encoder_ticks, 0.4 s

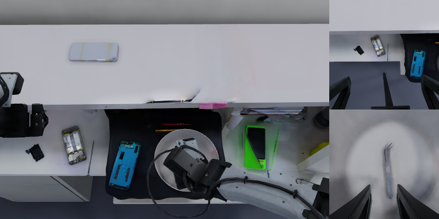R joints 56 96 54 -29 17 39, 236 -48 51, 41 11 -90, 24 -97 0, 37. L joints 13 78 98 -85 7 10, 275 353 314, 45 -2 -89, 1 -100 3, 98. Camera 5 42 856, 49 -3 -87, -1 -100 3
2683,3144,2665,1724,2236,2489,37,2201,2934,3169,1081,2129,2167,98

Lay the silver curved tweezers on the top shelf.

2680,3144,2658,1720,2229,2483,38,2201,2934,3169,1081,2129,2167,98
